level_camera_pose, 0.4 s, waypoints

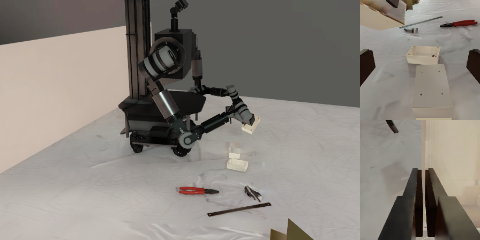R 389 722 1920, 29 66 69, 81 22 -54, 2. L 367 754 2041, -10 22 -97, -98 11 13, 74. Base. Camera 947, 0 34 94, 100 0 0
R597681730529566569581522446002 L592688760490522403402511513074 B500500500

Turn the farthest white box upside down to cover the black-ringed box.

R594672739534529590590520460000 L597672772485482403401506514074
